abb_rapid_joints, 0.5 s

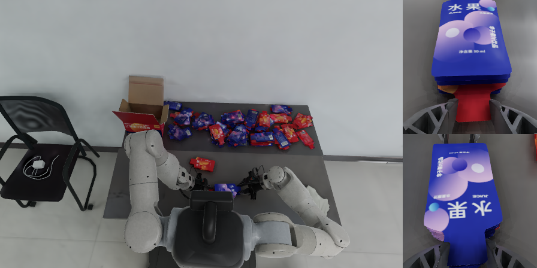R joints -87 -28 64 -104 14 6 63, 301 -170 30, -1 69 -73, 100 1 0, 27. L joints 161 81 -104 -111 -86 -26 2, 288 -16 22, 0 -68 -73, -100 -1 0, 27. Camera -161 28 1243, 56 1 -83, 3 -100 1
T_ROB_R: MoveAbsJ [-86.9,-28.0,64.1,-103.5,13.7,6.4,62.7], vmax, fine, tool0;
T_ROB_R: g_MoveTo 27.5;
T_ROB_L: MoveAbsJ [160.7,81.3,-104.0,-111.1,-86.3,-26.1,2.0], vmax, fine, tool0;
T_ROB_L: g_MoveTo 27.2;

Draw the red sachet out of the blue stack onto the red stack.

T_ROB_R: MoveAbsJ [-87.0,-27.7,64.3,-103.9,13.9,6.6,62.6], vmax, fine, tool0;
T_ROB_R: g_MoveTo 16.8;
T_ROB_L: MoveAbsJ [160.6,81.3,-104.0,-111.1,-86.4,-26.2,2.2], vmax, fine, tool0;
T_ROB_L: g_MoveTo 16.8;
